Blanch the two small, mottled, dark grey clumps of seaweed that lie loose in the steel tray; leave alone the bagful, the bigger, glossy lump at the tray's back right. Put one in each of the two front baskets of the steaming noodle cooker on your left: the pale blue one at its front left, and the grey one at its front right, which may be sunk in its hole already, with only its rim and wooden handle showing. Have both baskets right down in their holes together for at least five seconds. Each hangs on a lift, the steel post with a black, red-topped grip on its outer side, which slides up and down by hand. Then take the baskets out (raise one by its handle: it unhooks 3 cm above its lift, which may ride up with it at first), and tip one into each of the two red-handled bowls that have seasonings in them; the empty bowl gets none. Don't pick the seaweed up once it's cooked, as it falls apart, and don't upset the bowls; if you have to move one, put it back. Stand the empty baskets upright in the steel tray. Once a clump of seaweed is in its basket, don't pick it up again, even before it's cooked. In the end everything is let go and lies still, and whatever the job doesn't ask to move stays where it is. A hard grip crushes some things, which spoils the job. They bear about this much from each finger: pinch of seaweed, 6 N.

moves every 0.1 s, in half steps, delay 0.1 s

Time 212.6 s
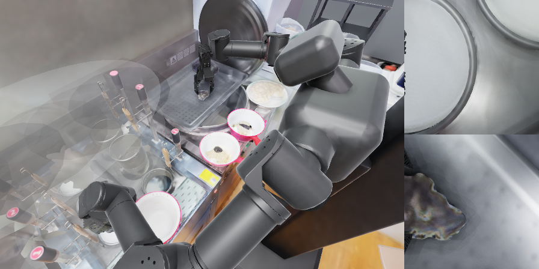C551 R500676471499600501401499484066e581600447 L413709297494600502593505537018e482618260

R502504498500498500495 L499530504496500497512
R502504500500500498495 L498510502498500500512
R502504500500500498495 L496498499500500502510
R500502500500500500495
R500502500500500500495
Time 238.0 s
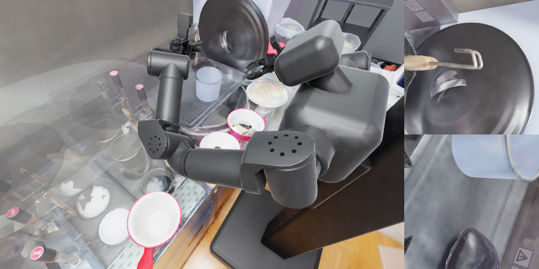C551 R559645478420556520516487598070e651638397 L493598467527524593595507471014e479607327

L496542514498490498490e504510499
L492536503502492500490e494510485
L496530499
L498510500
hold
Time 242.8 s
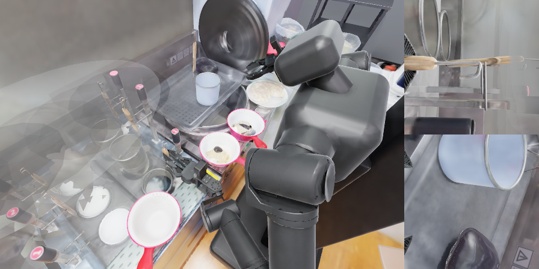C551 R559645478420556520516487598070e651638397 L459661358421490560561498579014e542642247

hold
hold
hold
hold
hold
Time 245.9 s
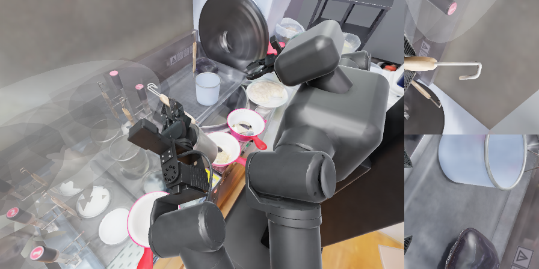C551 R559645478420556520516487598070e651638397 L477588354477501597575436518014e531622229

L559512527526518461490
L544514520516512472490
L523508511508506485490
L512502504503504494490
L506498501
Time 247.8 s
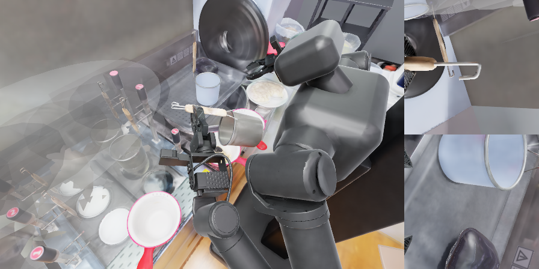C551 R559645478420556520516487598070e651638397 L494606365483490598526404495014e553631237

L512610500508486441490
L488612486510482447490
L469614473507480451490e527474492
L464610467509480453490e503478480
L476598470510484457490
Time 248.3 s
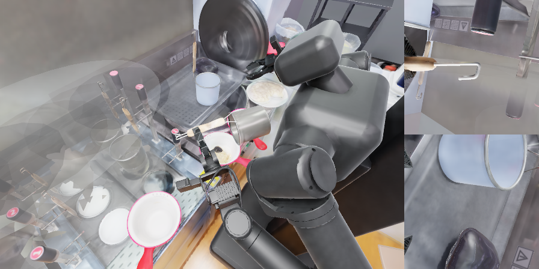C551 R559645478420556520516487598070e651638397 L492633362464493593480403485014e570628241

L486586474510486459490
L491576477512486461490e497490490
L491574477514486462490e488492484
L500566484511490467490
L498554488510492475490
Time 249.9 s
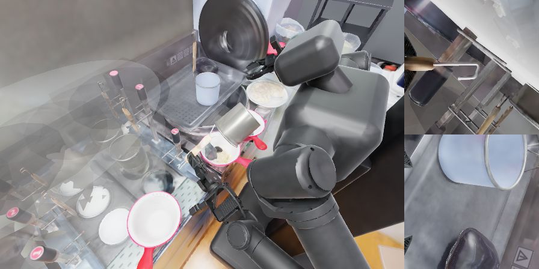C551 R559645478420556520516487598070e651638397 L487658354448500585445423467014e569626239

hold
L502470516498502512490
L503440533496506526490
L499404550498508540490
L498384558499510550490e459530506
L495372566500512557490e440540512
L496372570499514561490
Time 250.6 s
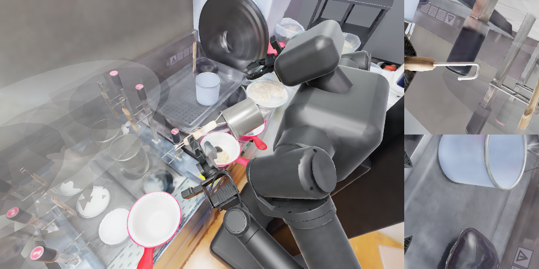C551 R559645478420556520516487598070e651638397 L488638365457488589470409473014e563631241

L494372572501512563490
L496372572501512565490
L498374570501510567490
L500376571501510567490
L502388569503508567490
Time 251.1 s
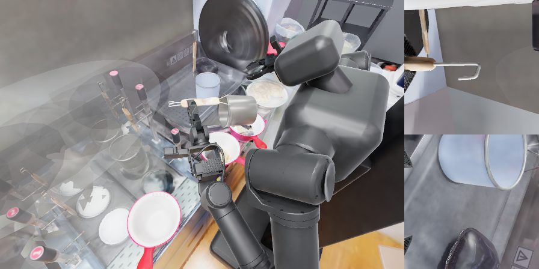C551 R559645478420556520516487598070e651638397 L488609383479471594521405476014e541643250

L500396569502506569490
L503412567503506567490
L507420566502504569490
L511440564500504569490
L515452563501506567490
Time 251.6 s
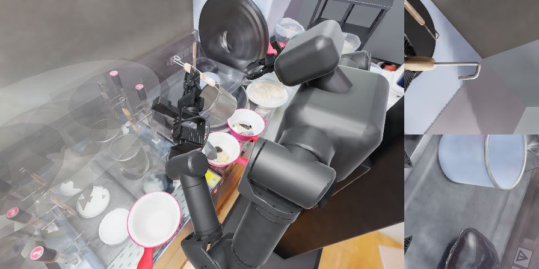C551 R559645478420556520516487598070e651638397 L491588400505467594570434473014e512646267

L519476563499508566490e418470567
L523492564497508566490e426466562
L525518562493508564490
L530536561491508561490
L521560548492506545490
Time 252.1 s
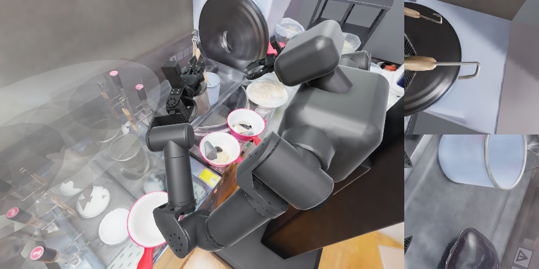C551 R559645478420556520516487598070e651638397 L498588416529482594593482468014e493639281

L518570533496504530490
L506564517498500512490e518514499
L501550506
L495534503
L496526501
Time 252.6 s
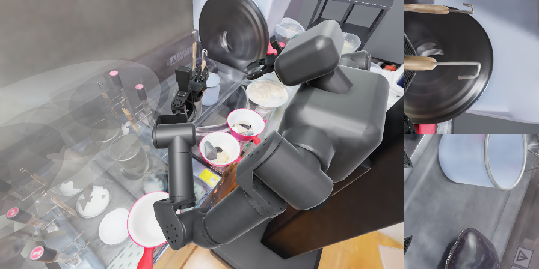C551 R559645478420556520516487598070e651638397 L501603422533491594594498466014e492638283

L496510501
L496502501
L494498501
L494498501
L494498501
L494498501
L496498501
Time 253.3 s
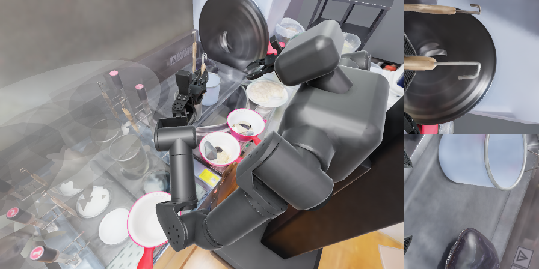C551 R559645478420556520516487598070e651638397 L501606422533491594594498466014e493639282

hold
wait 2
L500498500500500500525
L500498498500500500525
L488502468500500500522
L479508438500500500508
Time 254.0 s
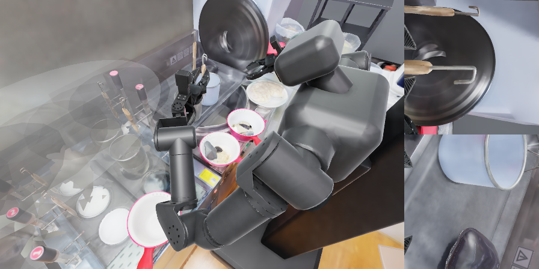C551 R559645478420556520516487598070e651638397 L500605421533490594594498467033e494638280

L465518408
L461520389
L465520404
L474516428496500499500e522480432
L489510462e514494470
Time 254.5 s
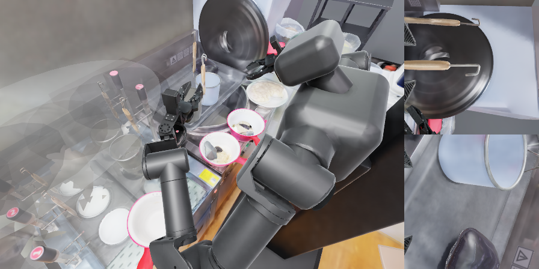C551 R559645478420556520516487598070e651638397 L492607399533490594594499466037e496633260

L496506487
L504506499
L504506501
L502506500
L502504500
L502504500
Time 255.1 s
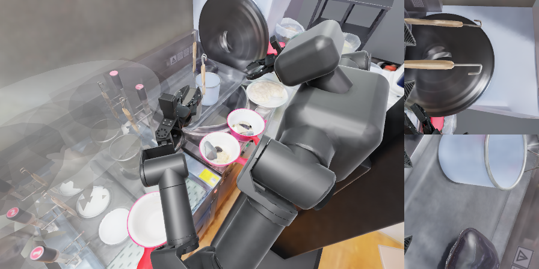C551 R559645478420556520516487598070e651638397 L491608396533490594594498466037e498633257

hold
hold
hold
hold
hold
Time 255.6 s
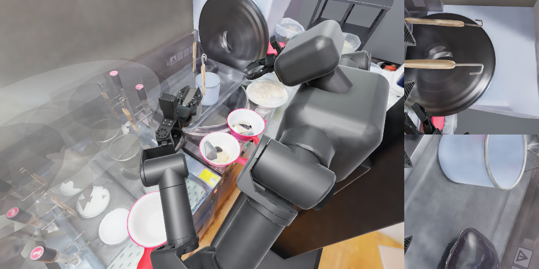C551 R559645478420556520516487598070e651638397 L491608396533490594594498466037e498633257

hold
hold
hold
hold
hold
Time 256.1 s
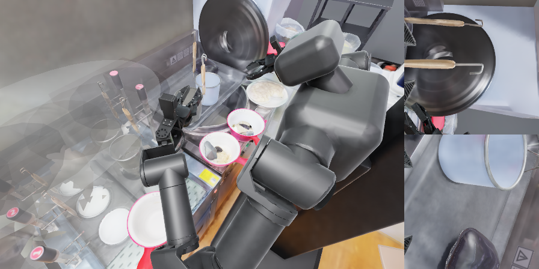C551 R559645478420556520516487598070e651638397 L491608396533490594594498466037e498633257

hold
hold
hold
hold
hold
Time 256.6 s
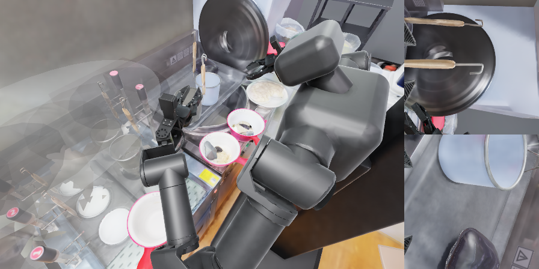C551 R559645478420556520516487598070e651638397 L491608396533490594594498466037e498633257

done
